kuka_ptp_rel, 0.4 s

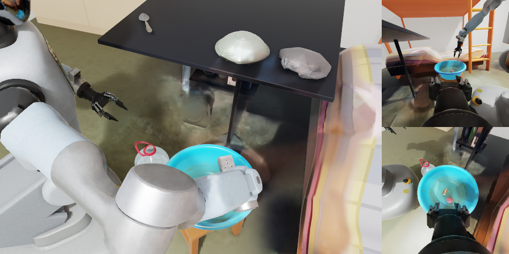R joints -130 -23 63 93 48 -5 -38, 420 -317 471, 11 42 -90, 97 -25 0, 60. L joints 108 -61 -47 -118 -15 -13 52, 257 146 532, 53 -79 -30, -84 -53 -9, 63. Camera 95 -718 1339, 33 60 -72, 88 -48 1

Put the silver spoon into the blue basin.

R: PTP_REL {A1 9.13, A2 26.61, A3 -2.20, A4 8.85, A5 -13.31, A6 -10.46, A7 -4.34}
R: GRIP(60.0)
L: PTP_REL {A1 -6.97, A2 12.28, A3 -8.99, A4 -13.70, A5 -8.14, A6 24.99, A7 1.81}
L: GRIP(44.1)
